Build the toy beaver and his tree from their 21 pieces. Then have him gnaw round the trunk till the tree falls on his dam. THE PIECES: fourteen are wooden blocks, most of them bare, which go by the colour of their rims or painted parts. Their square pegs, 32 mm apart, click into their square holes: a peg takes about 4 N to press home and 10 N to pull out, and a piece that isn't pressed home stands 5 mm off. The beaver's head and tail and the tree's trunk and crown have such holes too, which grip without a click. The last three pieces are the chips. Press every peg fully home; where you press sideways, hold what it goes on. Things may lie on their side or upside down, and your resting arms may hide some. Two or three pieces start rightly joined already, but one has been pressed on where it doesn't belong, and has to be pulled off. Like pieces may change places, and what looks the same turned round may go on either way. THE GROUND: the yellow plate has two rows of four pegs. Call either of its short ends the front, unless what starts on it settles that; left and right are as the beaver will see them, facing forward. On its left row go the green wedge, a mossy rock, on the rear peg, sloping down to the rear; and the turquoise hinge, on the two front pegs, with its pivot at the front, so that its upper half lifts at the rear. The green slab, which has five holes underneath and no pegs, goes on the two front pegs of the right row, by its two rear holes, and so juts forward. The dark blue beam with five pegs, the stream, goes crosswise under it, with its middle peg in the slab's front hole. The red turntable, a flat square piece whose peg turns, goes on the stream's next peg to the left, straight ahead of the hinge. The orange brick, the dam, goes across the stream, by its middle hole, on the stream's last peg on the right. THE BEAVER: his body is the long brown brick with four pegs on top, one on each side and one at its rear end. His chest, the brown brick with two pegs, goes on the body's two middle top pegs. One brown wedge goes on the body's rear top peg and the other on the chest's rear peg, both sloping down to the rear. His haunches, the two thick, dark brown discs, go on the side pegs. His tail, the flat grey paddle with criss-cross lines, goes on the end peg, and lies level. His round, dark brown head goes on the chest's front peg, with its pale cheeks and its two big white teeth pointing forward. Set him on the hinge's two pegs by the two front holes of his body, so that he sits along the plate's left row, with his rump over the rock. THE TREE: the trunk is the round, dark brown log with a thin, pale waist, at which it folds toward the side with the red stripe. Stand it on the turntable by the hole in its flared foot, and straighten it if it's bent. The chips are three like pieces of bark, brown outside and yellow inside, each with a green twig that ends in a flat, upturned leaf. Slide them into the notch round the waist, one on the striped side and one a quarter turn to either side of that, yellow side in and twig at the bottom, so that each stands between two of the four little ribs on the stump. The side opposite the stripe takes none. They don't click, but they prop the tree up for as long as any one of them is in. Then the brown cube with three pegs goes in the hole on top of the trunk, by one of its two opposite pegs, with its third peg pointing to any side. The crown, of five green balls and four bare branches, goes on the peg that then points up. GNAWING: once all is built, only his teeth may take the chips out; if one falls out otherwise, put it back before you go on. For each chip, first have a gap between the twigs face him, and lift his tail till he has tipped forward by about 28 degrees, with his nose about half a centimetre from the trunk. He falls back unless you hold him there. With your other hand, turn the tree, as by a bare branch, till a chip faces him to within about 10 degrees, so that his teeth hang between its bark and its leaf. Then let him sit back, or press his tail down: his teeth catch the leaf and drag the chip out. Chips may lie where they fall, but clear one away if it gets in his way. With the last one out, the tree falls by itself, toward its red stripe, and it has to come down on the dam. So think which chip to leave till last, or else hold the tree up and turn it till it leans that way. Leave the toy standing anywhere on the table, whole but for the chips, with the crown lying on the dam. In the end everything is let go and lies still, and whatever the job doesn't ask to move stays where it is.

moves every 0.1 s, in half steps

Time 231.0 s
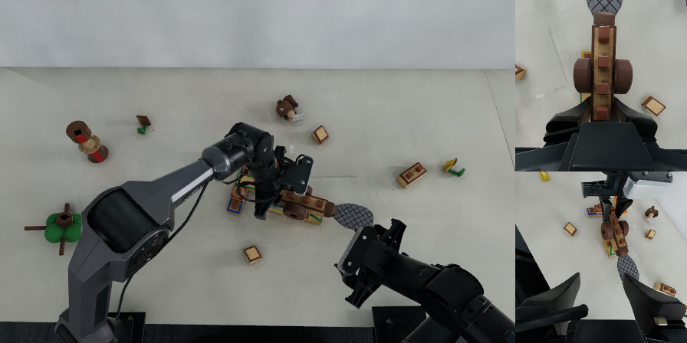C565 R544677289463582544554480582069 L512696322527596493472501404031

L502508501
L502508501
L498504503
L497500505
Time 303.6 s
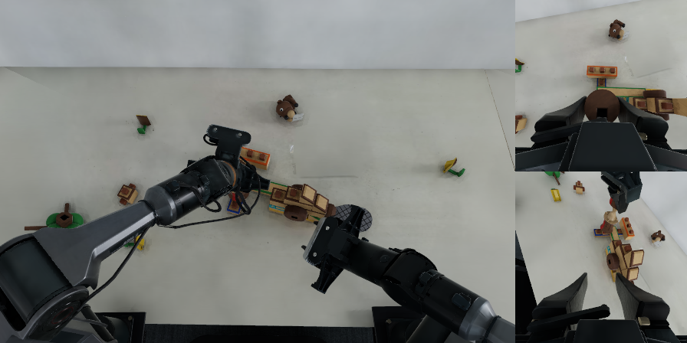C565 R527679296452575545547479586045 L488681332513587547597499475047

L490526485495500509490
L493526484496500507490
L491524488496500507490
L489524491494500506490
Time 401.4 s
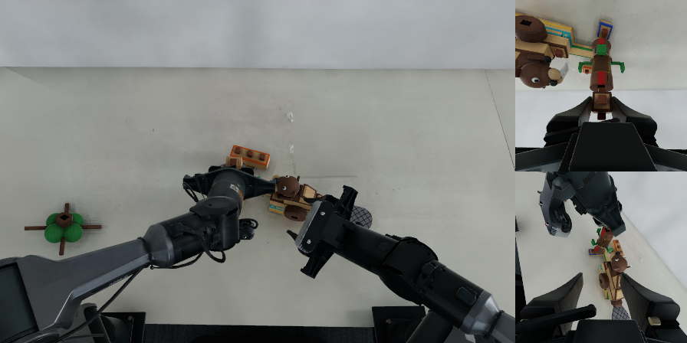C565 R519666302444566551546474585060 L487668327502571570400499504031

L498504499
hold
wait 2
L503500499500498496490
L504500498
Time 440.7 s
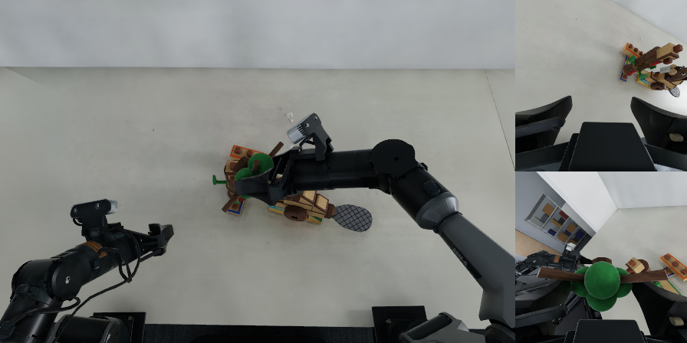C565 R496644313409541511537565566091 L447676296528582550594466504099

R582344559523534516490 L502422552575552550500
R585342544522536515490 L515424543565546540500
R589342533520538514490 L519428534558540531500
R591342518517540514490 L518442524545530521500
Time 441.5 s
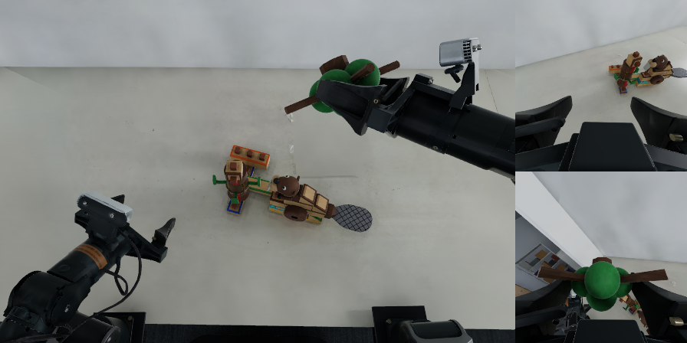C565 R525594322419519555554561558091 L450662303529562573592503461099

R585344457495546532490 L502484508510502499500
R578348448486546545490 L504484509508502498500
R572352442478544554490 L502484508508500498500
R557378457464538567490 L502486508506498497500
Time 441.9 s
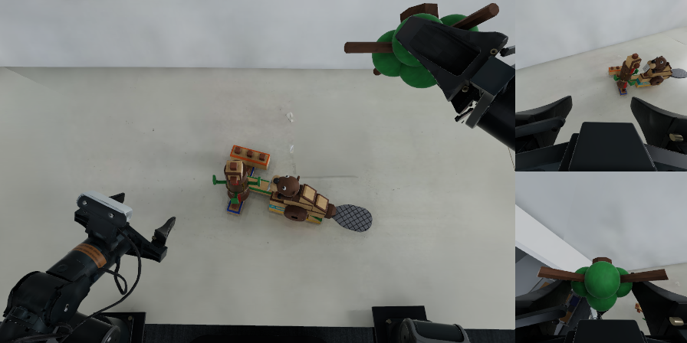C565 R538565313434504575548579538091 L450661303530560574592504460099

R545402473452532576490 L501490505
R524444511437520581490 L501494503
R510476543429512584490
R487526587417504579490
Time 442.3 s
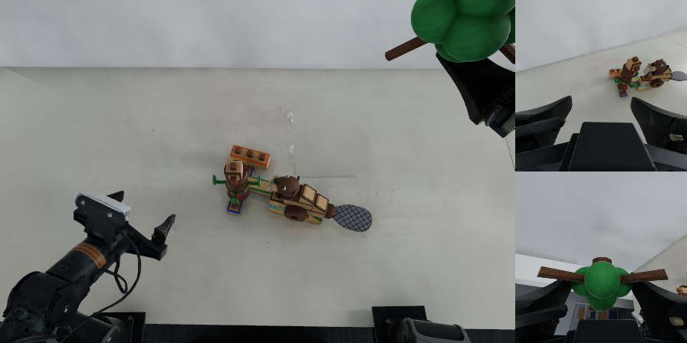C565 R541555311441503580510599504091 L450660304529559575592504461099

R467558610410500573490
R442586612411496559490
R426602608413494547490
R413618591421492533490
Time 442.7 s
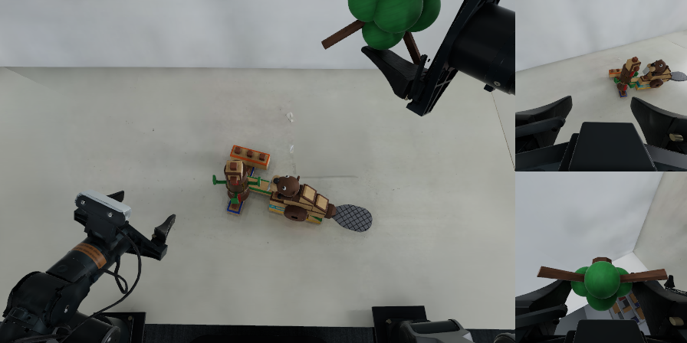C565 R530570330433523571480586453091 L450660304530559575592504461099

R405620572429490524490
R402626554434490515490
R401634544437490510490
R400644530439490502490
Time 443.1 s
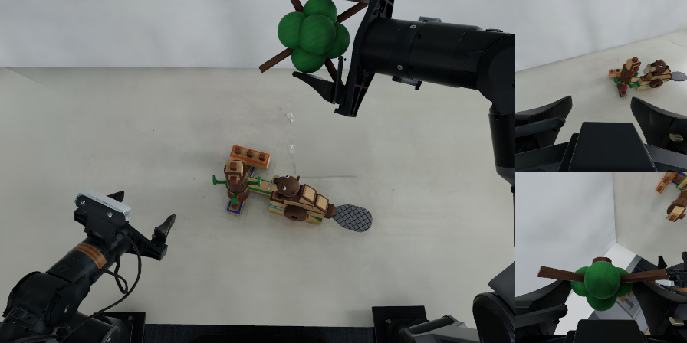C565 R513591337426541553479560423091 L450660304530559575592504461099

R399646518442490497490
R404648502446490494490
R408648491448488491490
R413652478450488490490
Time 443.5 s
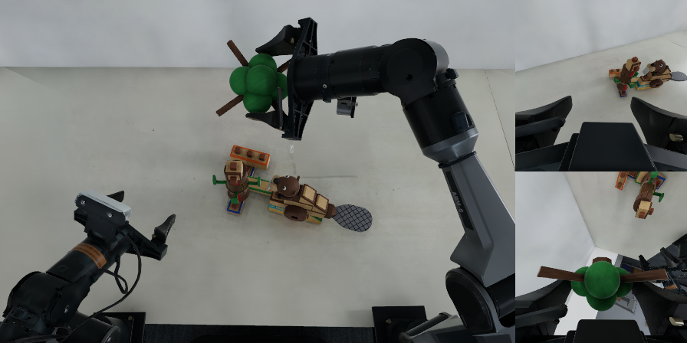C565 R497616336425558530488533406091 L450660304530559575592504461099

R418650469451488488490
R429646459454490487490
R437638457459492488490
R461620468468496491490
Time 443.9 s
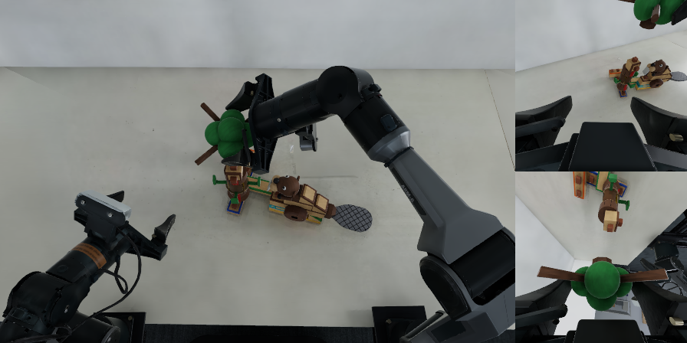C565 R486641328429570508498509400091 L450660304530559575592504461099

R478606483475500495490
R496576500487502499490
R505556515496504500490
R503528518
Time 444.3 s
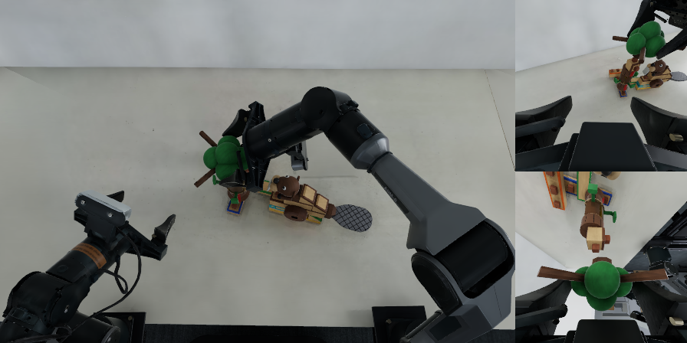C565 R485653325430572500500500400091 L450660304530559575592504461099

R503512518502506501490
R502506517502506501490
R503504515
R502502513
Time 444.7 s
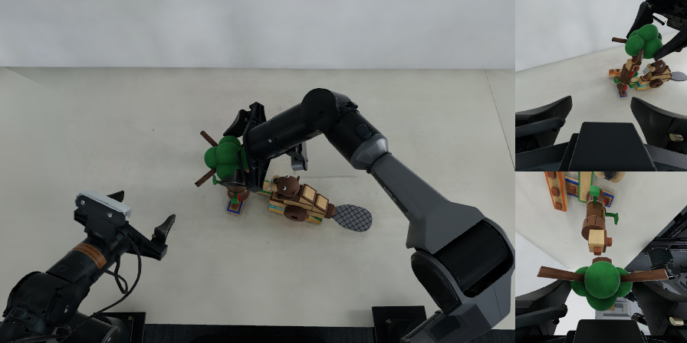C565 R485654326430572501499500400091 L450660304530559575592504461099

R502502513
R503502511
R502502508
R500504504
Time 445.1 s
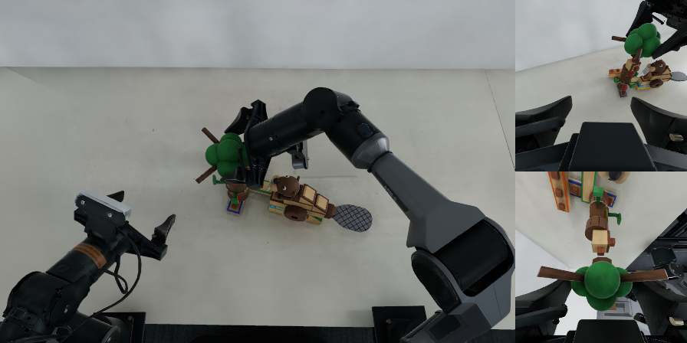C565 R485654327430571503497501400091 L450660304530559575592504461099

hold
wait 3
R503504499
R507506500501502498490
R506508501
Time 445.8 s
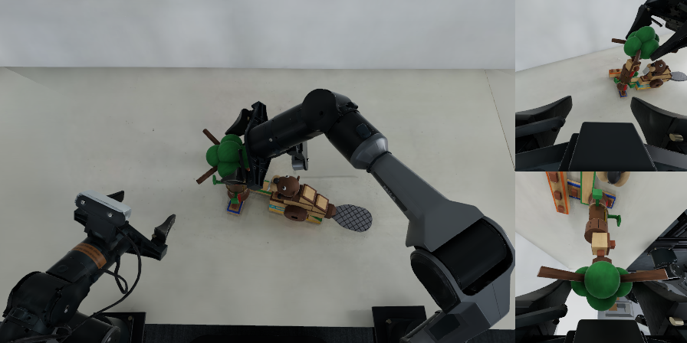C565 R485656327430572502497500400091 L450660304530559575592504461099

R504504500
R503498502
R504496500
R503494499
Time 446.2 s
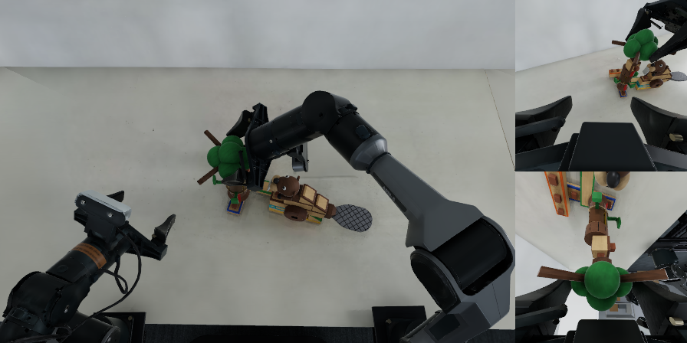C565 R486657327431572503496500400091 L450660304530559575592504461099

R503494499
R502492501
R502492501
R503492499
R502494501
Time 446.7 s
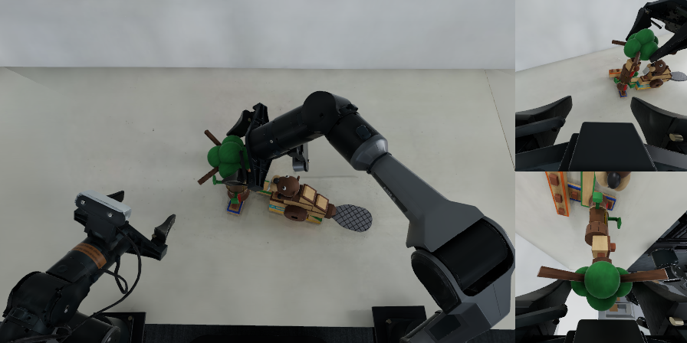C565 R486657327431572503496500400091 L450660304530559575592504461099

R502496501
hold
hold
hold
R501498503
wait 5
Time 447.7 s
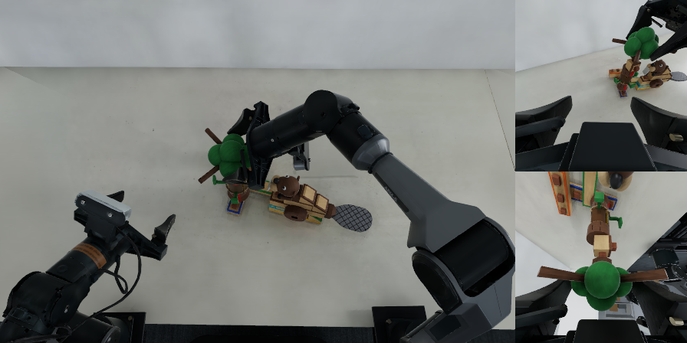C565 R486656328430572504496501400091 L450660304530559575592504461099

hold
hold
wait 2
R501500498498498499490
hold
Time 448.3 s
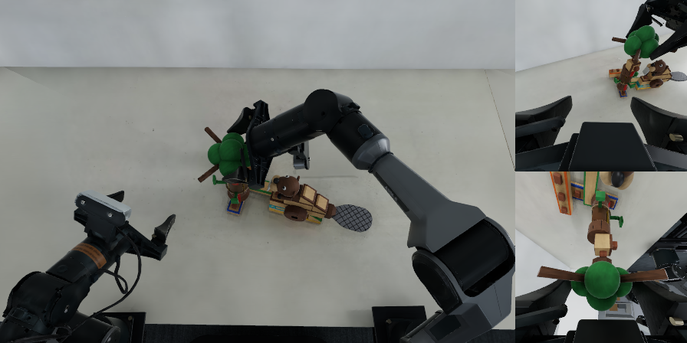C565 R486655328430572504496502400091 L450660304530559575592504461099

R499502497
R499506497
R499506497
R499506497
R499506497
R499506497
R499506497
R499504497
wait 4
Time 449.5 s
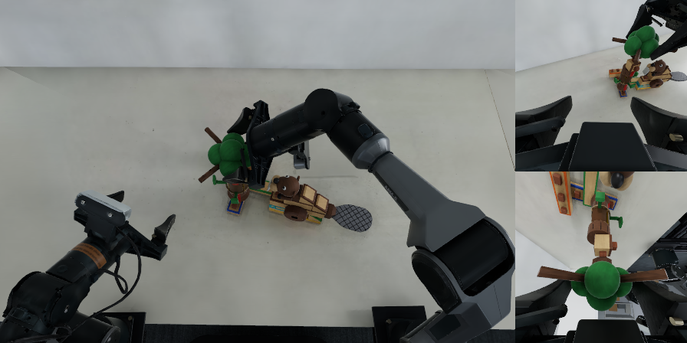C565 R486656328431572503496501400091 L450660304530559575592504461099

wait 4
R500502500
hold
R500502500
R500502500
R500502500
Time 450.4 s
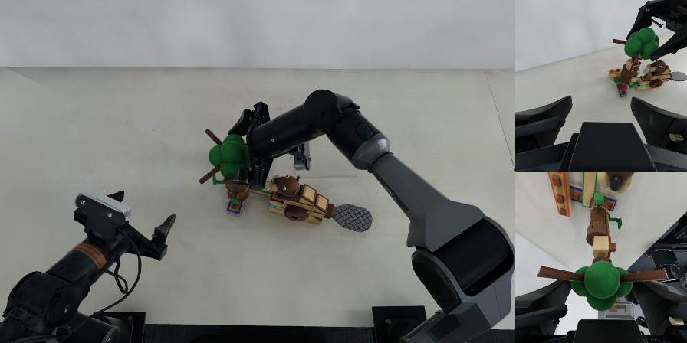C565 R486656327431572503496501400091 L450660304530559575592504461099

R500504500
R498506499
R498506499
R499506502
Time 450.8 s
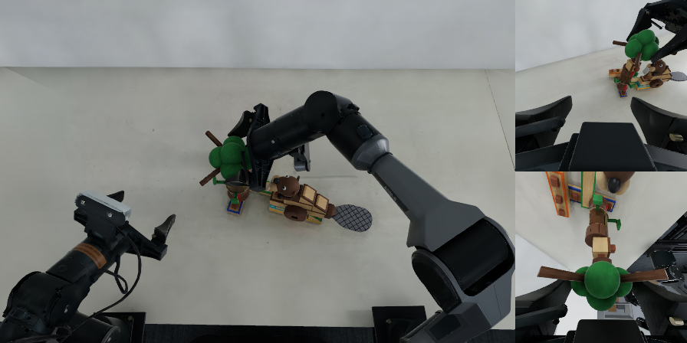C565 R486657327431572502497500400091 L450660304530559575592504461099

R499510502499500502490
R499512502
R499512502
R499510502
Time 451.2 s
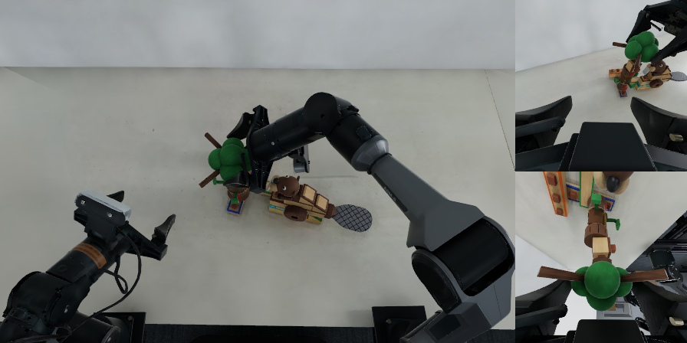C565 R486658326430572501498500400091 L450660304530559575592504461099

R499508502
R500504504
R500504504
R500504504
R499504502
R499504502
R501504503
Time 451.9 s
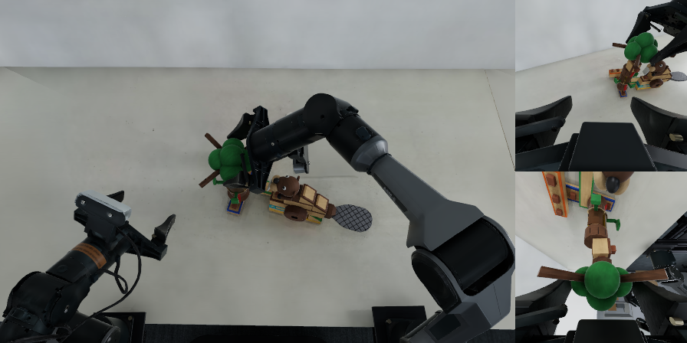C565 R486658326430571502498500400091 L450660304530559575592504461099

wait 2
R501510498498500496490
R503520495497498494490
R505524496497498494490
R507530495495498493490
R507528495497500494490
R507528495500500496490
R508526498498500496490
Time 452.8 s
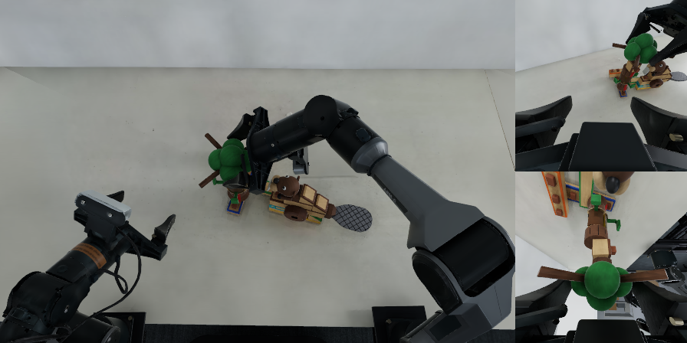C565 R486659326430571502497500400091 L450660304530559575592504461099

R512526500493500496490
R508526498490498494490
R506526494489496491490
R505526496493498489490
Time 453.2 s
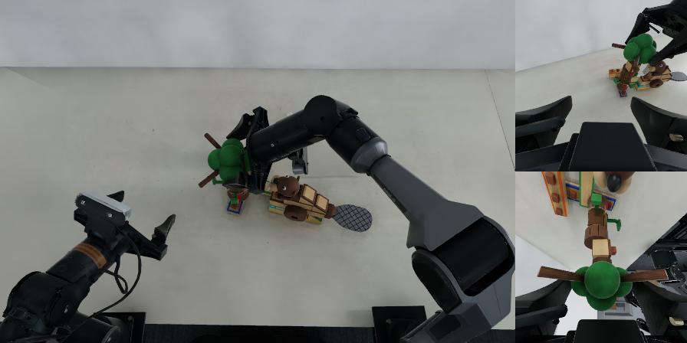C565 R486659327429571502497500400091 L450660304530559575592504461099

R506526494494498487490
R507526495496498491490
R511528497497498494490
R509524496496498495490
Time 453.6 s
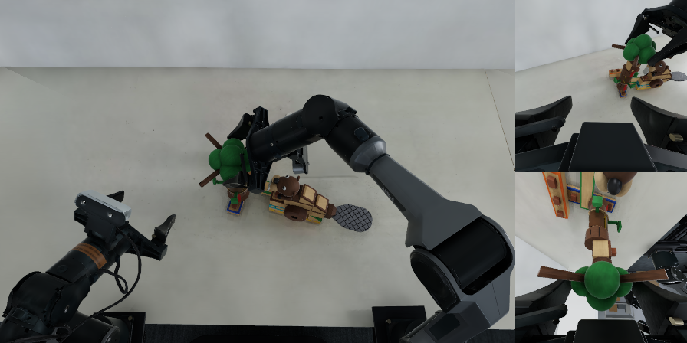C565 R486660327430572502497500400091 L450660304530559575592504461099

R508526493496498495490
R505514496498498496490
R503502499498498499490
R503500499
R501498498500500500490
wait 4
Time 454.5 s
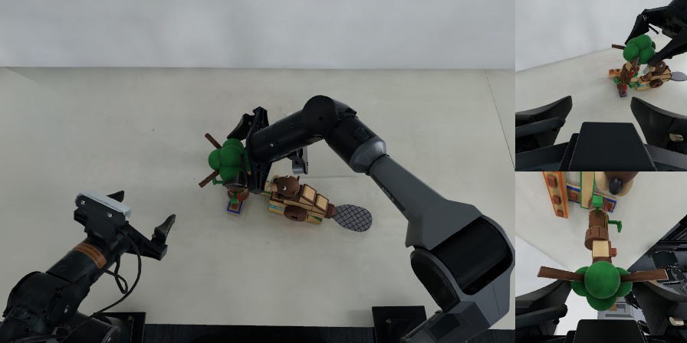C565 R486660327430572503497500400091 L450660304530559575592504461099

R502498501498500499514 L510496503496504502460
R502498501498500499509 L518490508493508505460
R513486501500500500507 L537486516482518511460
R525472501 L551486520473524515461
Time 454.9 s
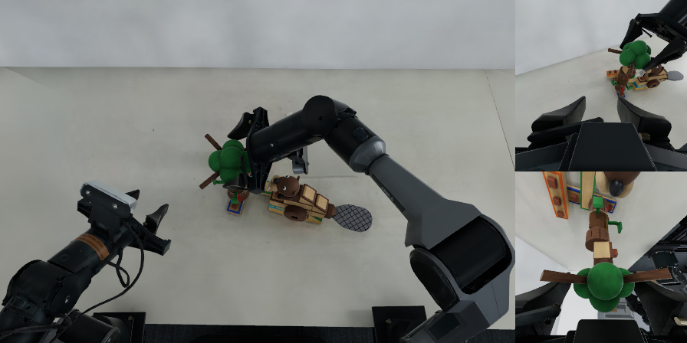C565 R486660327431572502497500400099 L454657306532562572589505456043

R552450509504504500500 L570488522468536516474
R574430515507506500500 L584488523465542517490
R613440533511512497500 L582494517467542513500
R639458548513518494500 L575498513471538511500
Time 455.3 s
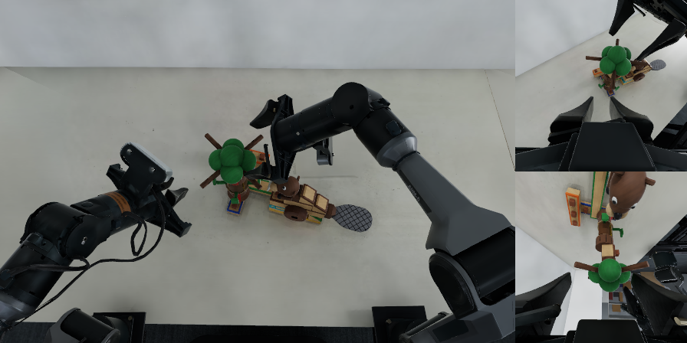C565 R496654330431572507493502400099 L465653311538574555579505439025

R658488547513518489500 L557506505477530508500
R665512537512516486500 L544508500484522504500
R665530519509514484500 L525508496487514502500
R664538507506514485500 L514510496490508501500
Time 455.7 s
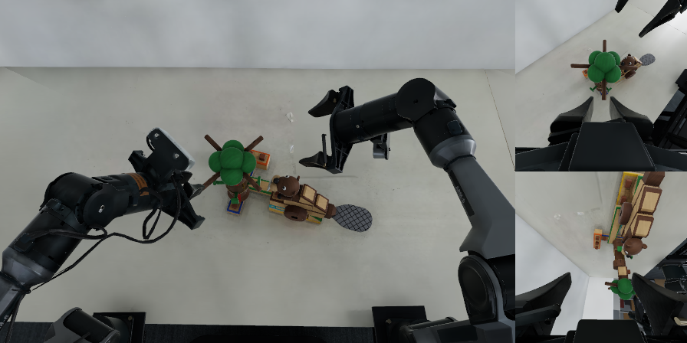C565 R527657339439577520479509403099 L472653312543580543570501429025

R661548489504512486500 L506510494493504500500
R657554475503510488500 L503510495495502501500
R646560455501508491500 L503510495
R638566441500506493500 L503510495
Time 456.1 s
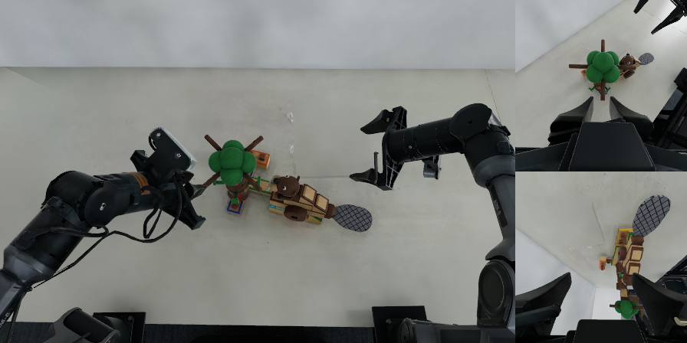C565 R553668334446581524472509405099 L473653312543580542569501428025

R617574417497504498500 L502508497
R600580403498502503500 L502506497
R553582396499500513500
R514580400501498522500
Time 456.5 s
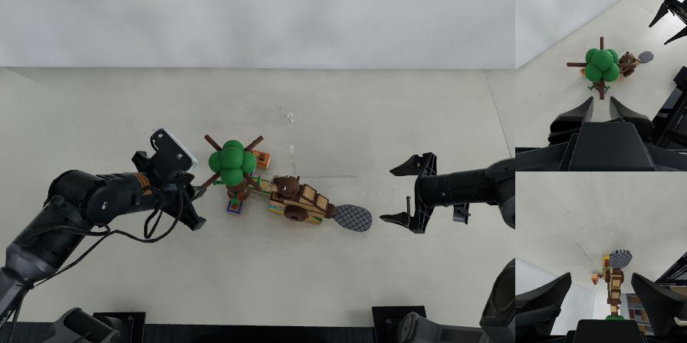C565 R568684317443580521470503405099 L473654312543581541569500427025

R469560429504494525500
R443542458504492525500
R447530488503494518500
R460524502503496511500
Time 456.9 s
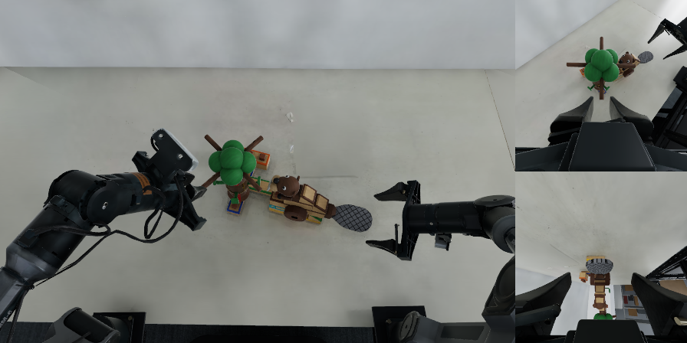C565 R561692309433572519473500404099 L473654312543581540569500427025

R479512509
R491504508
R494500506
R495498504
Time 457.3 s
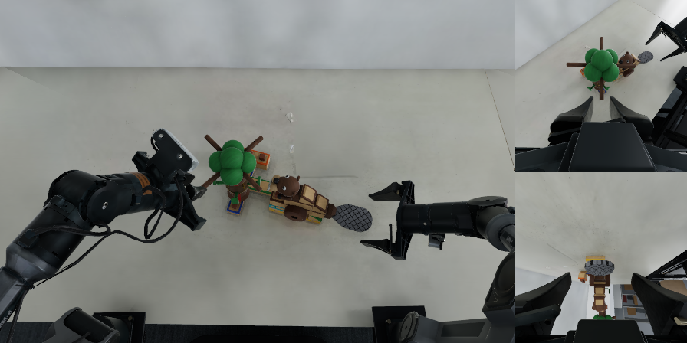C565 R559693309433571519473500404099 L473654312543581540569500427025

R498498503
hold
hold
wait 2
R492506507500500500481
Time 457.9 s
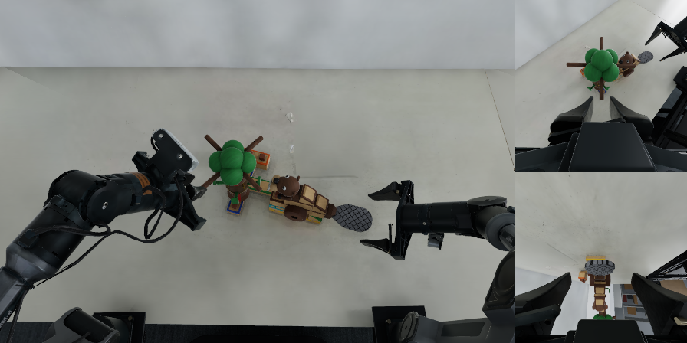C565 R559693310432571519473500404094 L473654312543581540569500427025

R482512511500498500481
R477520512500498500491
R477526512
R478528510
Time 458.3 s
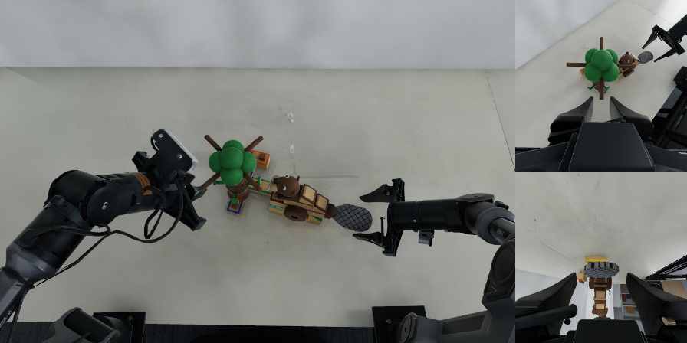C565 R555695311431571518475500403081 L473654312543581540569500427025

R478526506
R484522504
R486518504
R493510500
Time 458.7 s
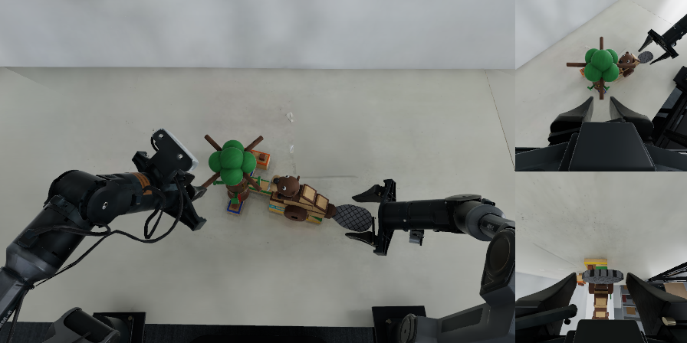C565 R552699313432571518474500403081 L473654312543581540569500427025

R497506498
R499504497
R499504497
R501504498
R502502497
R501502498
R501502498501500498495
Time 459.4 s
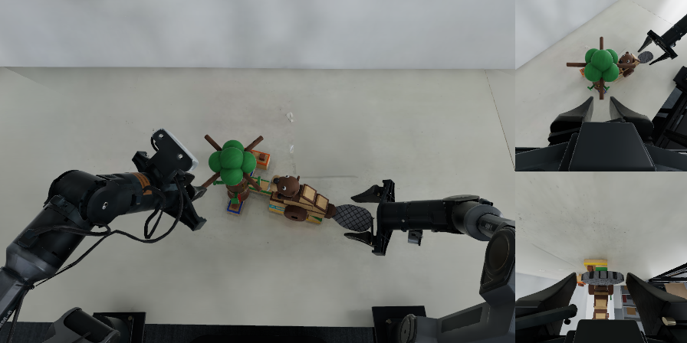C565 R552700313432571518474500403080 L473654312543581540569500427025

R501500498501500498495
R500500500500500500495
R500498500500500500495
R500498500500500500495
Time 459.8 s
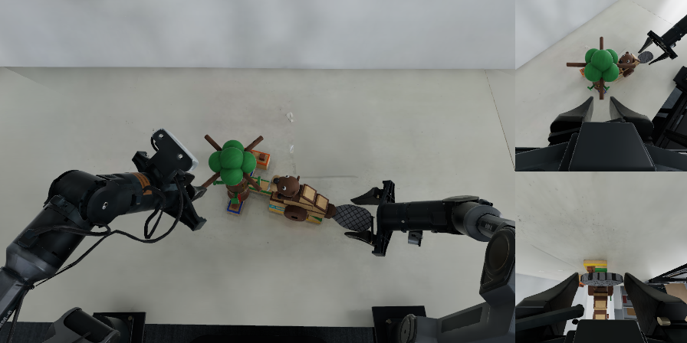C565 R552700312432571518474500403073 L473654312543581540569500427025

R499498502500500500495
R499498502500500500495
R500498500500500500495
R500498500500500500495
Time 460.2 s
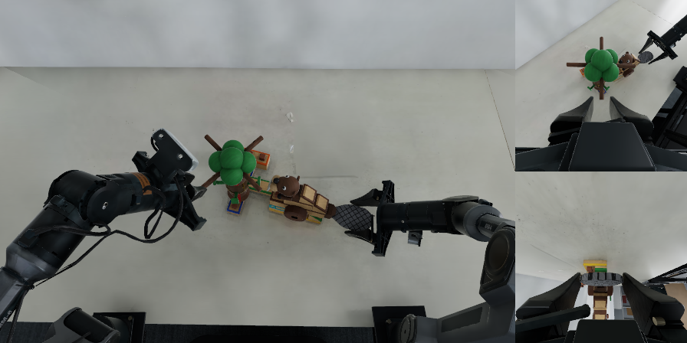C565 R552700312432571518474500403065 L473654312543581540569500427025

R500498500500500500495
R500498500500500500495
R500498500502500501495
R502498501503500499495
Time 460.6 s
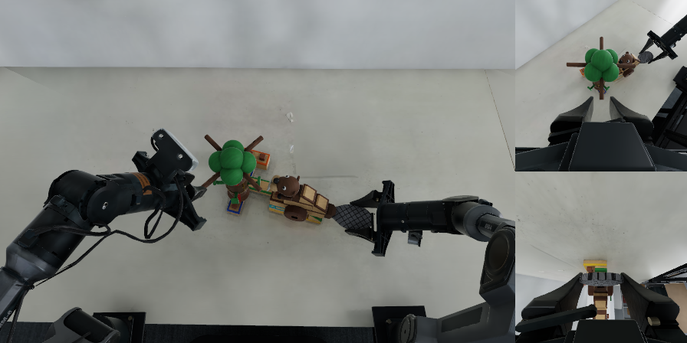C565 R552700312432571518474500403058 L473654312543581540569500427025

R500498500503500499495
R500500500500500500495
R500500500500500500495
R500500500500500500495
